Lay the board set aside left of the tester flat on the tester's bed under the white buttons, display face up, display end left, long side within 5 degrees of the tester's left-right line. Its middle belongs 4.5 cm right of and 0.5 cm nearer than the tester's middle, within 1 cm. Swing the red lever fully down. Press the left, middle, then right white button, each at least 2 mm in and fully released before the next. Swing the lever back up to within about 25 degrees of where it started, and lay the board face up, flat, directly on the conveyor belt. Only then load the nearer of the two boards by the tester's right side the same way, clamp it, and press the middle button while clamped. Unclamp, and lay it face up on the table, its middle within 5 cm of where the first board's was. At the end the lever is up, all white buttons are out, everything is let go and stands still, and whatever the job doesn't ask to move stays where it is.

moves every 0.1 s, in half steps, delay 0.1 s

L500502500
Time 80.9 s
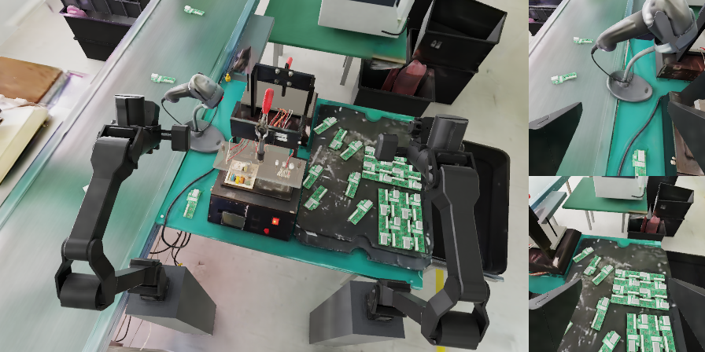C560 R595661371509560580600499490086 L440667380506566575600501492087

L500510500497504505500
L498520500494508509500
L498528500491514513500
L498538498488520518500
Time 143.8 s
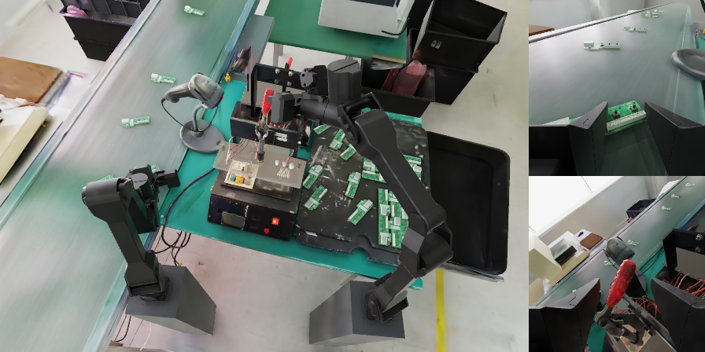C560 R511637382429537559570542558051 L413728387478533592597499523034

L499508506
L501508504502500500500
L501508504
L501504504
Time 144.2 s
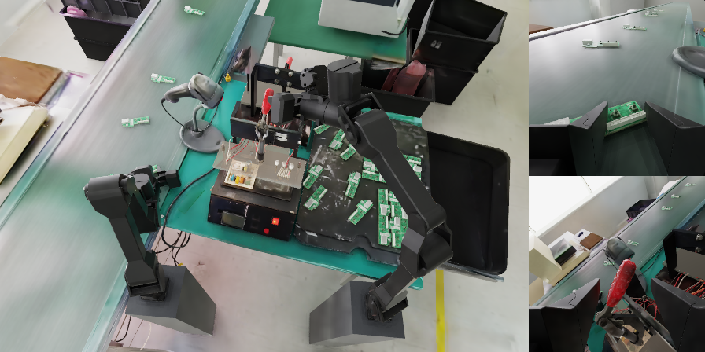C560 R511637382429537559570542558051 L413730388478532592597499523034

L500504502
L500506500
L500500500
hold
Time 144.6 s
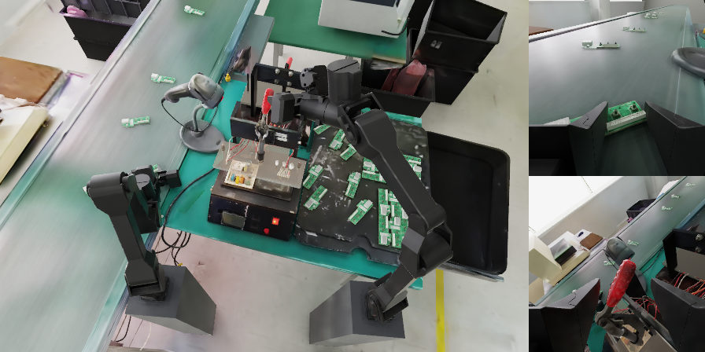C560 R511637382429537559570542558051 L413730388478531592597499523034

hold
hold
hold
L500498500
L500494500
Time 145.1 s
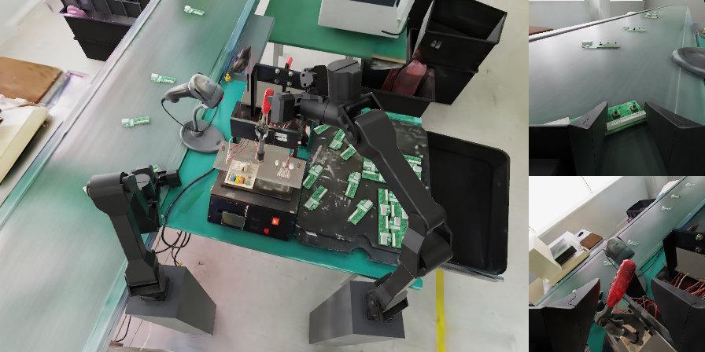C560 R511637382429537559570542558051 L413730388478532592597499523034

L500496500500500500517
L500500500500500500517
L500498500500500500511
hold
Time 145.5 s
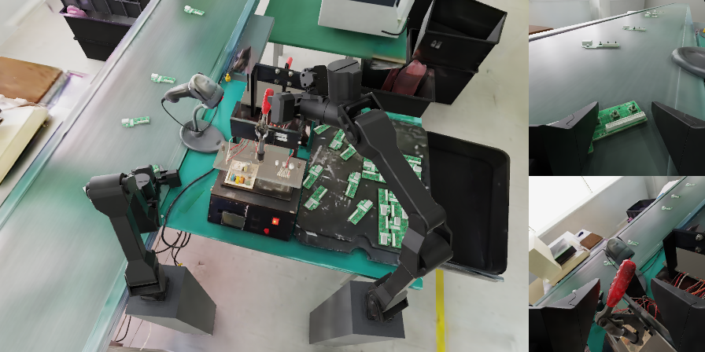C560 R511637382429537559570542558051 L413730388478532592597499523050

hold
hold
L500486500
L500470500
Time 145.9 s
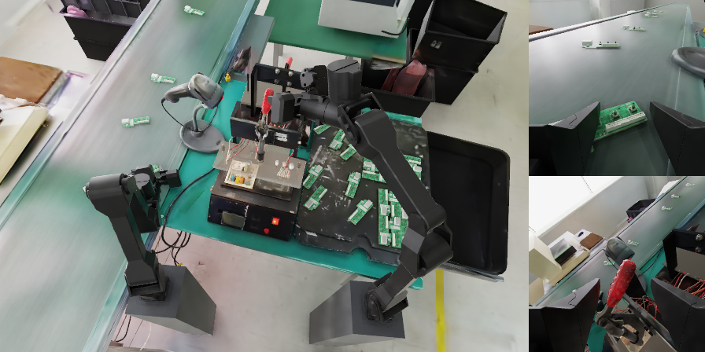C560 R511637382429537559570542558051 L413729388478532592597499523050

L523458478500502500500
L543452458498506500500
L553448449498506500500
L551446449498506500500
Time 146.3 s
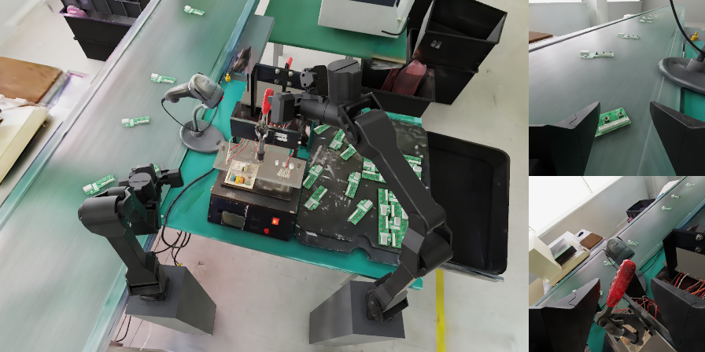C560 R511637382429537559570542558051 L420719382481533593598499520050

L551448447498506500500
L551446447498506500500
L553446448498506500500
L552446445496506499500
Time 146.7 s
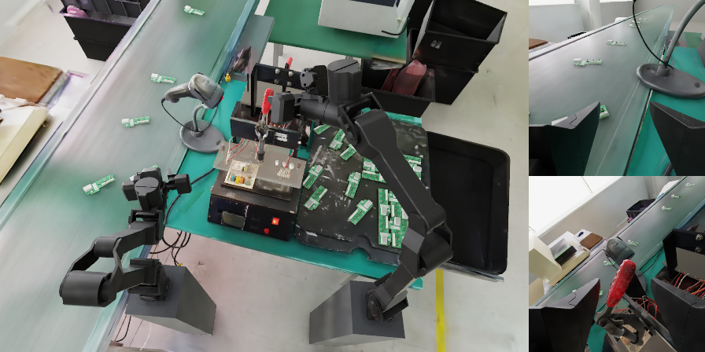C560 R511637382429537559570542558051 L430708372485533593599500516050

L531466467
L510488490
hold
hold
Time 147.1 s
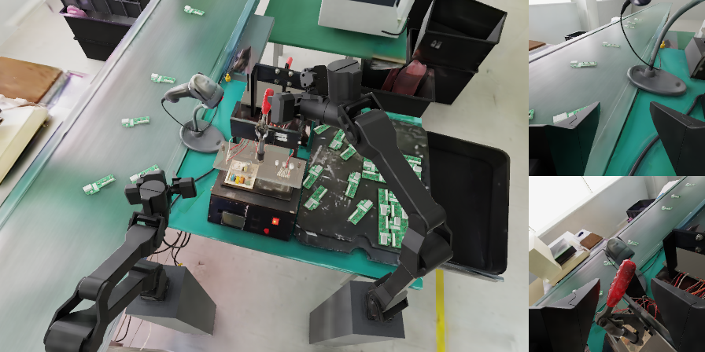C560 R511637382429537559570542558051 L434703368486534593599499515050

hold
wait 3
R514502509505502495500
R551512529513508486500
R600526549522514474500
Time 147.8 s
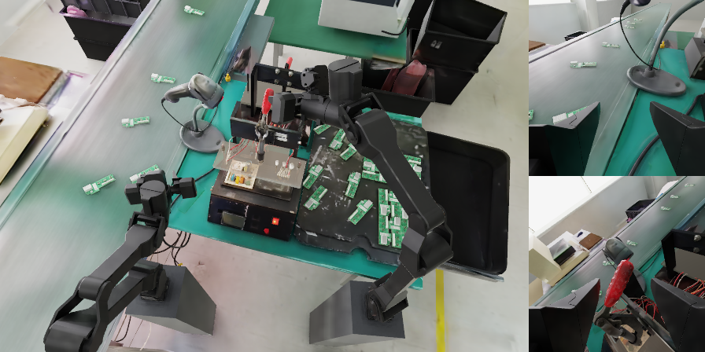C560 R513638384430538561571540558051 L434704368486534593599500515050

R634530556526518464500
R641532549526518462500
R625528536521516466500
R582520521513510476500
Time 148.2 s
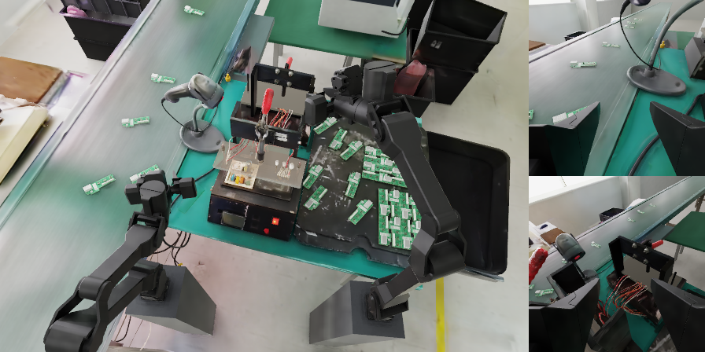C560 R542645395449541576585509552051 L434704368486534593599500515050

R531506506504502491500
R506500499
hold
hold
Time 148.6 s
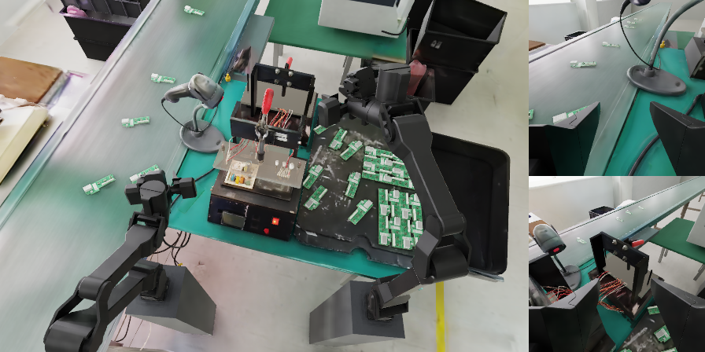C560 R546645395451542577585504552051 L434704368486534593599500515050

hold
R500520502499500496500
R504574503489496485500
R509646496475492473500
R514706480465484462500
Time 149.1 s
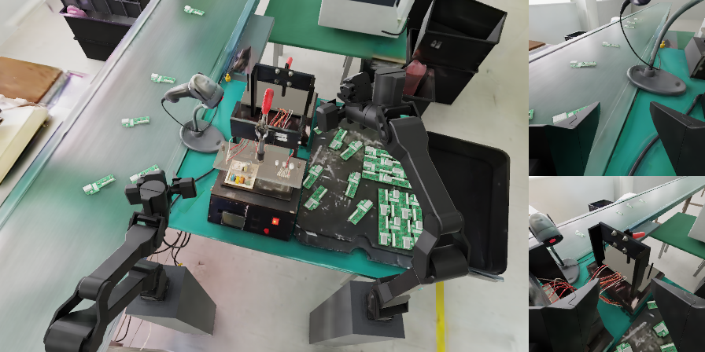C560 R546659395453552572584501554051 L434704368486534593599500515050

R521738455458480455500
R529744426454474454500
R534726403455470460500
R534690393460470467500
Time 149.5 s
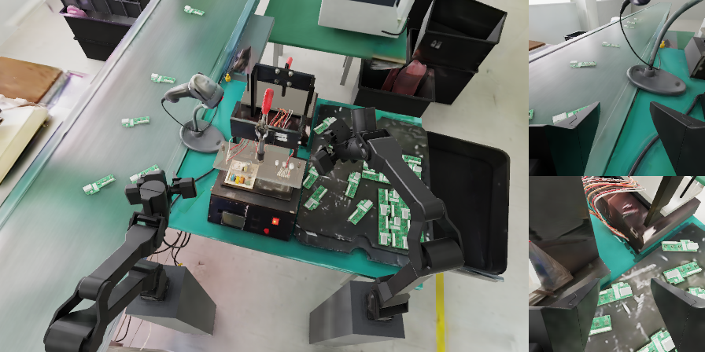C560 R552706380463582543572496569051 L434704368486534593599500515050

R530642402466476475500
R519582435478484485500
R509532473491494494500
R501506494
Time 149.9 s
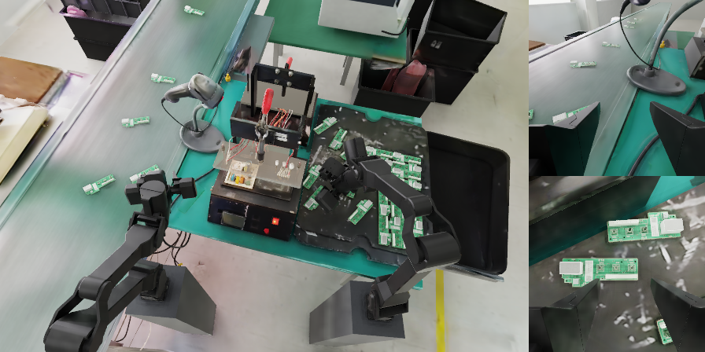C560 R556726366469592525563500578051 L434704368486534593599500515050

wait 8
R498504502
R497506504
R495508503
R498508502
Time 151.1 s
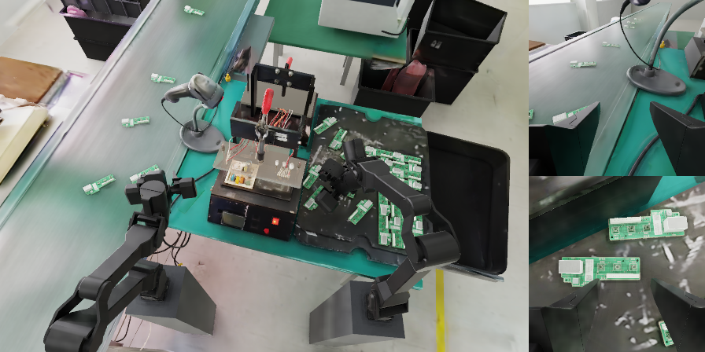C560 R556726366469592525563500578051 L434704368486534593599500515050

R498510502
R495510503
R495510503
R497510504
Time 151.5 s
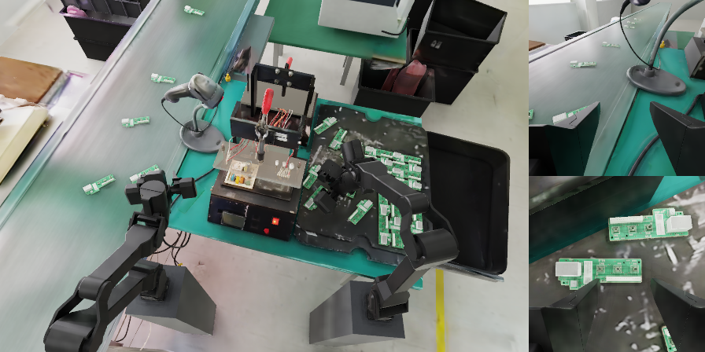C560 R555728367469592525563500578051 L434704368486534593599500515050

R497508504
R498508502500500502500
R498508502
R498510502
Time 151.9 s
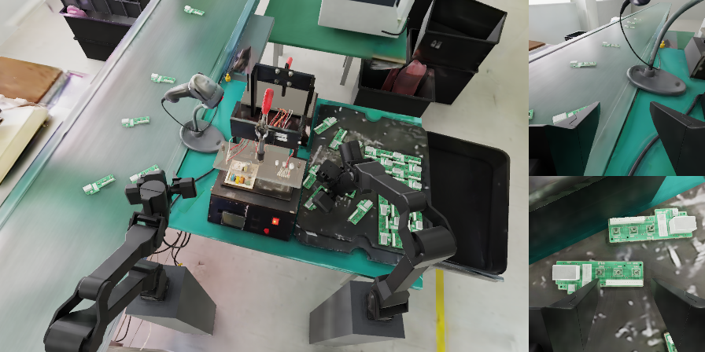C560 R554730367469592525563500578051 L434704368486534593599500515050

R495510503
R495510503
R498508502
R500508500
